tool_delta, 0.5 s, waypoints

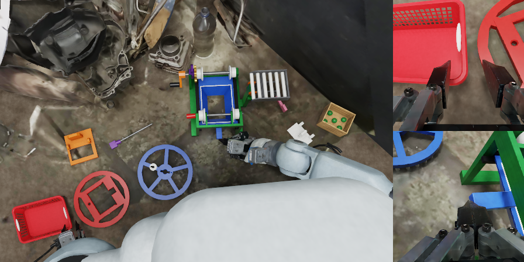R 85 1089 209, -63 71 31, 7 -35 93, 0. L -434 1133 -80, -39 69 61, 91 19 36, 36. Camera 1194, 0 98 22, 100 0 0

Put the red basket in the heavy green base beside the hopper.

R500503500499500500500 L500497508500501500464
